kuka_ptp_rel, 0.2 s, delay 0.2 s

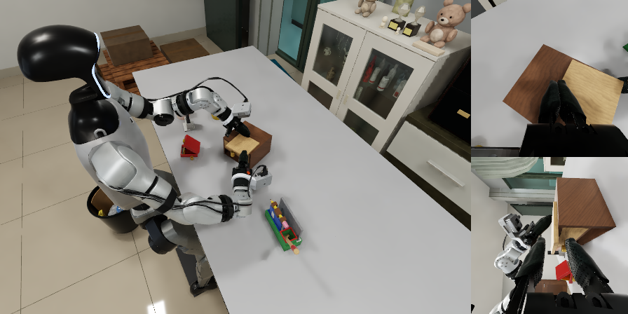R joints -29 -30 18 54 93 58 42, 350 -67 89, 55 84 0, 0 0 -100, 28. L joints -50 7 -18 20 -1 70 -26, 410 17 101, 58 -42 -70, -61 -79 -3, 0. Camera 63 -555 719, 31 59 -74, 89 -46 0

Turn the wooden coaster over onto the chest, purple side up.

R: PTP_REL {A1 -1.04, A2 0.84, A3 0.27, A4 1.27, A5 -0.36, A6 -0.39, A7 0.11}
R: GRIP(29.4)
